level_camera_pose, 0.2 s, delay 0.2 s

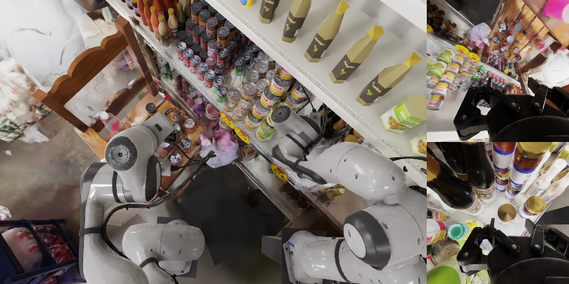R 396 1078 325, 49 87 -6, -12 0 -99, 78. L -175 810 298, 4 88 48, -99 -2 11, 89. Camera 1335, 0 95 30, 100 0 0
R599770331549587494488500401078 L456702325504588548401498511089

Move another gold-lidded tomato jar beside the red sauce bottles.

R601775331549587494488500401078
